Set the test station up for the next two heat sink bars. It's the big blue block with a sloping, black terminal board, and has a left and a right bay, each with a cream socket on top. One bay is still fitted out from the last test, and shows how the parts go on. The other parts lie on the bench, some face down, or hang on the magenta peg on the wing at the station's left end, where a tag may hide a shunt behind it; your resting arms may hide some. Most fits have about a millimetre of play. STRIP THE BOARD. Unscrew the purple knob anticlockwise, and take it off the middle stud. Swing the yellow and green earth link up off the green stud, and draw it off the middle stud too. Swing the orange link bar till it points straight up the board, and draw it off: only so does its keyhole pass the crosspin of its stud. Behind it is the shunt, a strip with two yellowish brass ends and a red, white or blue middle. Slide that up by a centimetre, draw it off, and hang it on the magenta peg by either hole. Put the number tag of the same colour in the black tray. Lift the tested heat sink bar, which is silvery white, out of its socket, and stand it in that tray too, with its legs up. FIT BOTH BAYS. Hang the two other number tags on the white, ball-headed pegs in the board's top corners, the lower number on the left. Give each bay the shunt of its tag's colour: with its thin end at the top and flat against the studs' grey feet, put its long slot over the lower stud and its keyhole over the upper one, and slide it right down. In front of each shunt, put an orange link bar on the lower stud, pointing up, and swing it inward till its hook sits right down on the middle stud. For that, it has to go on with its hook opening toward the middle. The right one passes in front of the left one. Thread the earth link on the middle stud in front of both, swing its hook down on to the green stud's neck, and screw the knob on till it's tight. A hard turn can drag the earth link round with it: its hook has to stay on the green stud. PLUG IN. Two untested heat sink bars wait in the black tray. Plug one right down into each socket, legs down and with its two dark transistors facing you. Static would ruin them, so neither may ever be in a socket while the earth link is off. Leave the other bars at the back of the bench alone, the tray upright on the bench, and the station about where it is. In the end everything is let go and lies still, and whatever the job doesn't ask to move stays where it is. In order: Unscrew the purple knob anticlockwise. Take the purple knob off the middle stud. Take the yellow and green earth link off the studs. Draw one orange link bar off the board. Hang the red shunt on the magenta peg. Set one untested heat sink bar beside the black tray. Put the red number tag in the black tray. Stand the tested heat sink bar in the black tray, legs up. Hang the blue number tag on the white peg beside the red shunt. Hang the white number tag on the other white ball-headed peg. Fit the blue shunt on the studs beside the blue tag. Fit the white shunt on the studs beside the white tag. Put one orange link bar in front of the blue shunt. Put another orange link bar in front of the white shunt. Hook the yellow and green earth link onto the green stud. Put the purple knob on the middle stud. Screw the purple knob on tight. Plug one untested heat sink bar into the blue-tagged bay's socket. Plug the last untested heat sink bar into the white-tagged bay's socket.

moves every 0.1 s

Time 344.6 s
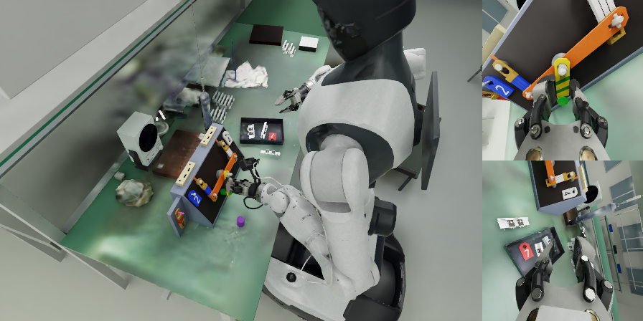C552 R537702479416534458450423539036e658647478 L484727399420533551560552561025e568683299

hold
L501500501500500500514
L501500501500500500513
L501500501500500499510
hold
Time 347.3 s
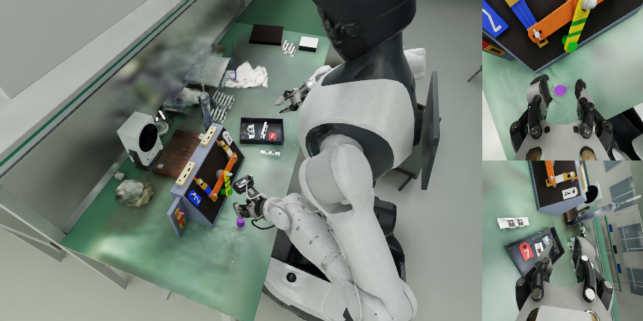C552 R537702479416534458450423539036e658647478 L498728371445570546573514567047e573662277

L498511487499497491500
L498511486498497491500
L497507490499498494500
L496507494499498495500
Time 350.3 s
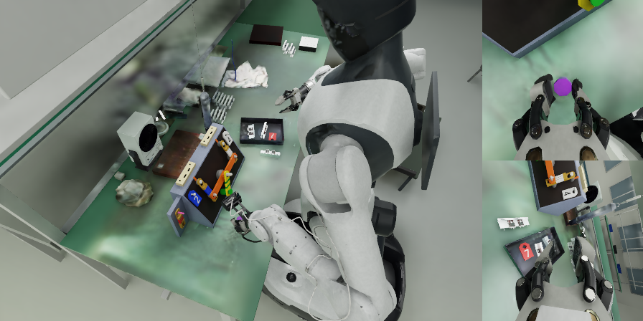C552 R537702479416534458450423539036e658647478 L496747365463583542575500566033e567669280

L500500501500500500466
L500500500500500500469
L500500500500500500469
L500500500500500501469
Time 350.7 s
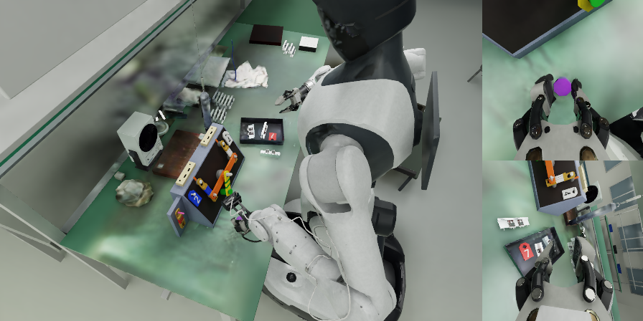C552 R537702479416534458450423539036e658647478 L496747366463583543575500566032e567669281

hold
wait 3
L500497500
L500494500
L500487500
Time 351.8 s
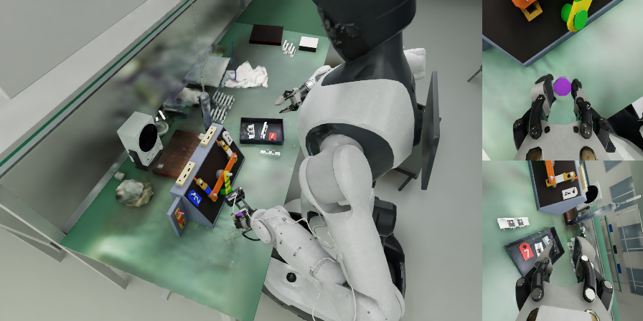C552 R537702479416534458450423539036e658647478 L496738367459575551580503559032e568663276

L504487499505511513490
L504488503505510514490
L504488507505510514490
L504488512504509514490
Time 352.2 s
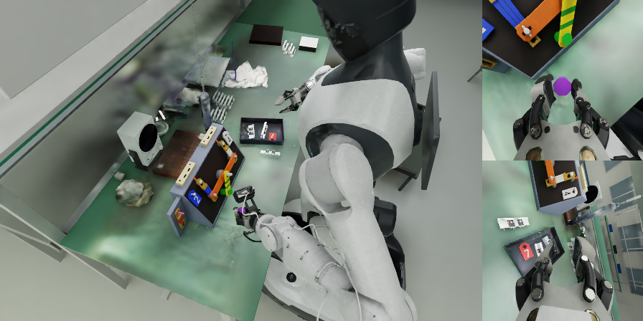C552 R537702479416534458450423539036e658647478 L497732370452561563586518548032e568657272

L503487516504508515490
L502487521504507515490
L500487523503507516490
L499485526503506517490
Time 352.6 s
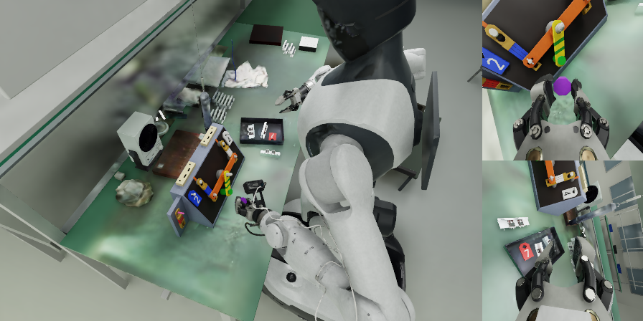C552 R537702479416534458450423539036e658647478 L497726378447546571584536540032e568659274

L499486527502505517490
L498486529501504517490
L497486530501504517490
L498492519501502509490
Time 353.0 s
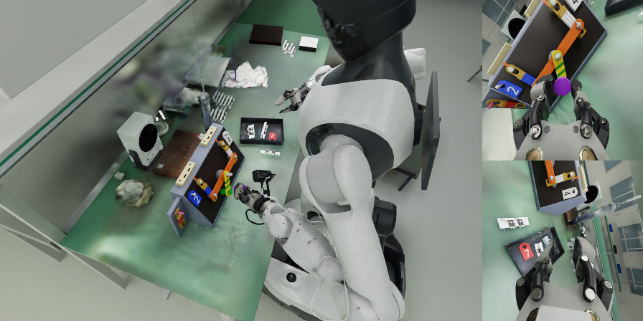C552 R537702479416534458450423539036e658647478 L496721389442532575576555536032e568666279

L498494516500501508490
L497492517500501511490
L498491518500501510490
L499495511500501506490
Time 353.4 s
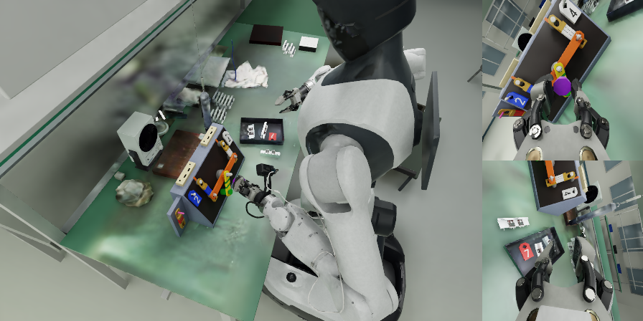C552 R537702479416534458450423539036e658647478 L496718395439524576568564534032e568670282

L498496509500501505490
L498496509499501507490
L498495509500500506490e504507509
L499497507500500504490e504506508
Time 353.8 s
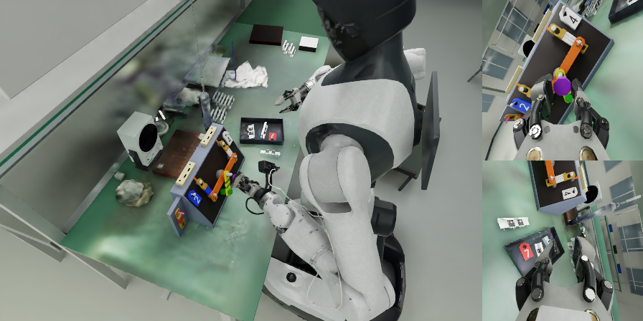C552 R537702479416534458450423539036e658647478 L495717398438520576563570533032e568672285

L498497506500500504490
L498497506499500504490
L499497506499500504490
L499497506500500504490
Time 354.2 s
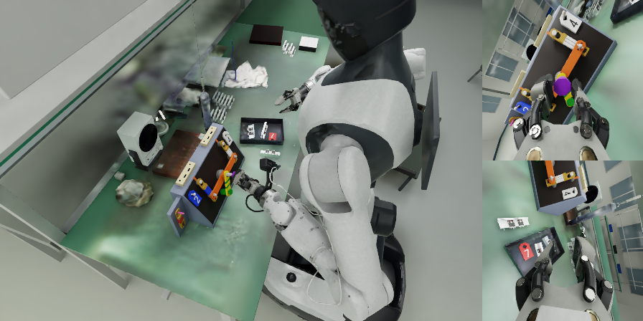C552 R537702479416534458450423539036e658647478 L495716400437517576559574532032e569674287

L499499504
L499499502
hold
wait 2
L497500502
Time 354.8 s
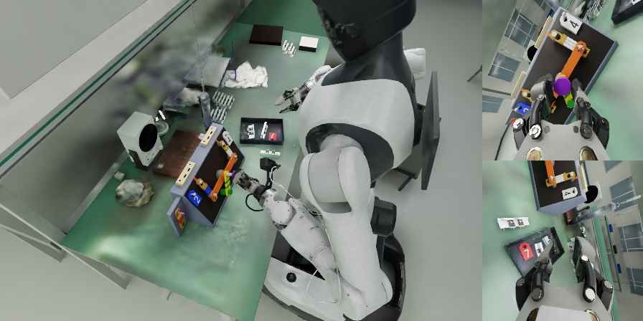C552 R537702479416534458450423539036e658647478 L494715401437516576558574533032e569675288

L495501503
L495502502
L496502502
L496503501
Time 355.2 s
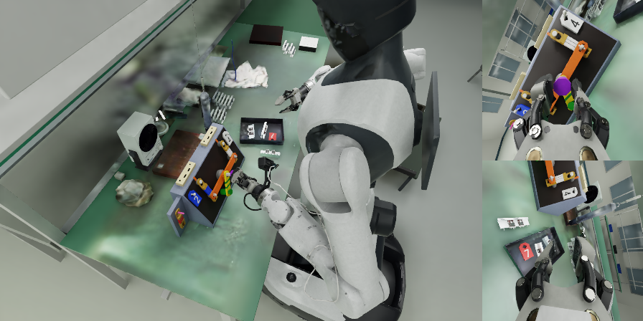C552 R537702479416534458450423539036e658647478 L493716402437516576558575533032e568676289

L496502501
L497502501
hold
hold
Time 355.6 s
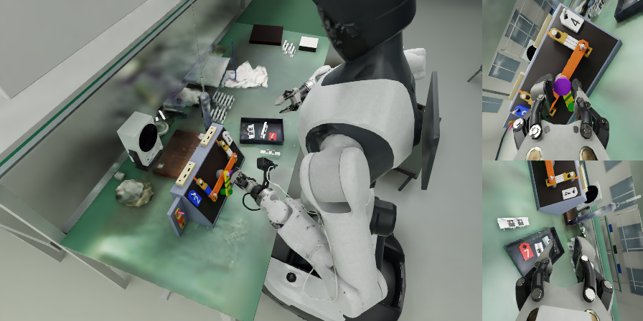C552 R537702479416534458450423539036e658647478 L492717402437516576558575533032e567677289

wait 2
L500500500500500501490
L499501500
hold
L499501500
L499501500
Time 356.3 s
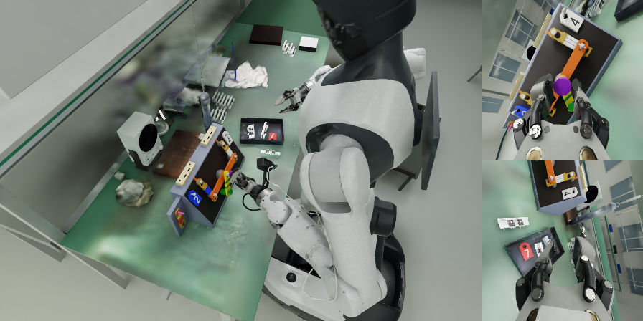C552 R537702479416534458450423539036e658647478 L492717402437516576558575532032e567677289

L498501500
L498501501
L498501501
L498501500
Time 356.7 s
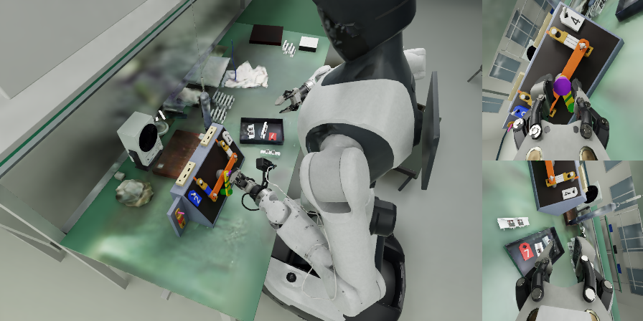C552 R537702479416534458450423539036e658647478 L491717403437516576557575533032e567677290

L499501500
L498502501
L497503501
L497502501
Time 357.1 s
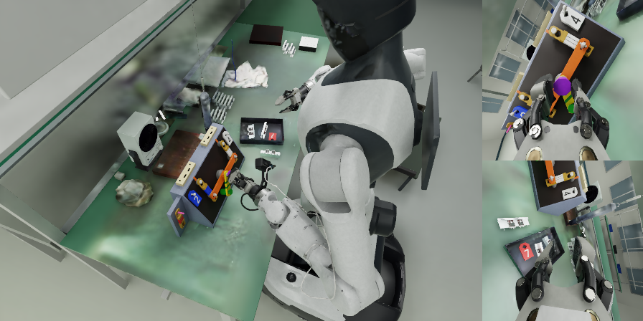C552 R537702479416534458450423539036e658647478 L490718403437516576558575533032e566678290

L498502501
L498502501
L498502500
L498502500
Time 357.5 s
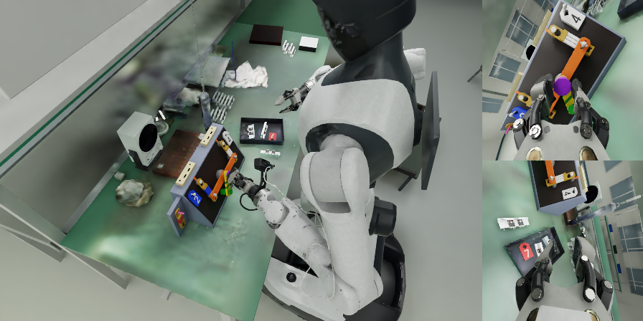C552 R537702479416534458450423539036e658647478 L489718403437516576557575533032e566678291

L498502501
L498502501
L498502501
L498502501
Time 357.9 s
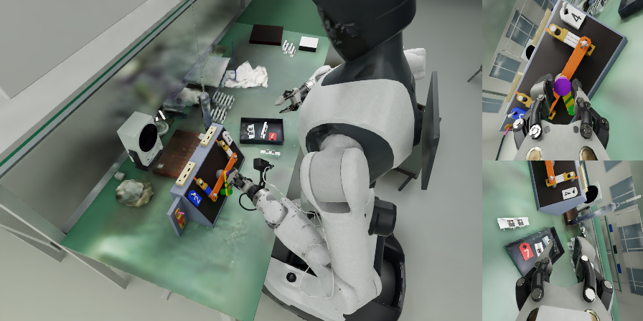C552 R537702479416534458450423539036e658647478 L489719403437515576557575533032e565679291

L497502500
L500500500
hold
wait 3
L500501500494504502490
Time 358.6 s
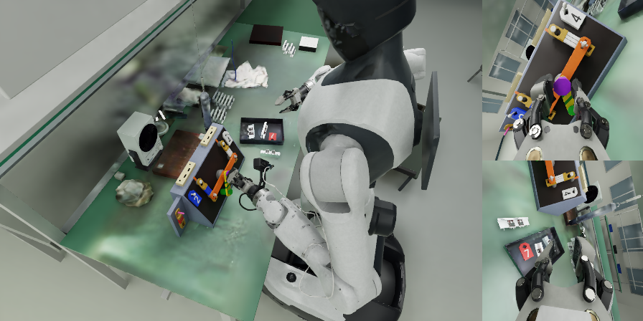C552 R537702479416534458450423539036e658647478 L489719404437516576558576531032e565678291

L500501500488507504490
L500501500486508505490
L500501500487509505490
L500501499487509505490
